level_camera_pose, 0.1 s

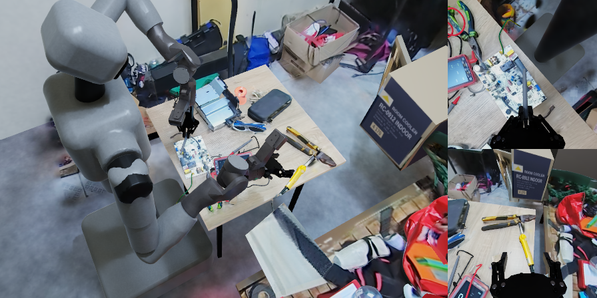R 211 1027 613, 68 57 46, 58 -4 -81, 70. L -131 1111 788, -7 93 -37, -98 1 21, 9. Camera 1177, 1 84 55, 100 -1 0
R553757403568557546558496419070 L467778447493593463402501521009

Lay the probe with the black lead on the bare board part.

L465779446487593465407501537000
